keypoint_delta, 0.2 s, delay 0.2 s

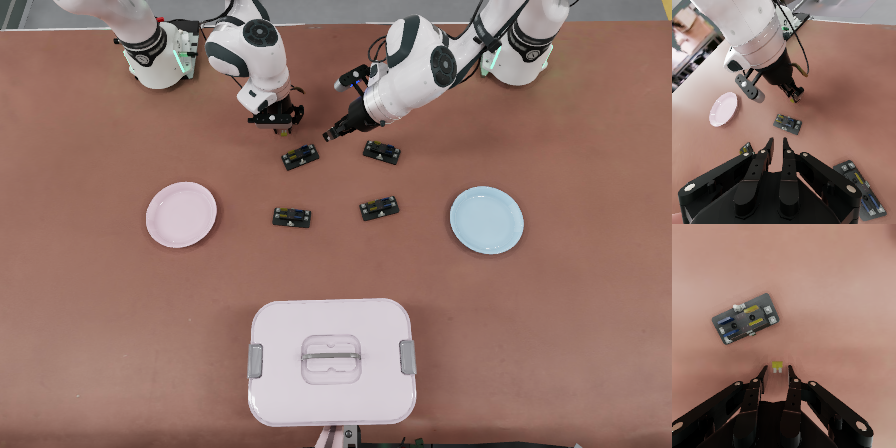R -175 1016 664, 0 100 -1, -100 0 0, 35. L -34 877 555, -60 79 12, 62 37 69, 18. Camera 1034, -2 94 35, 100 2 0

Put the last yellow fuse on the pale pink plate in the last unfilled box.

R501504499 L500500500497498497503502503
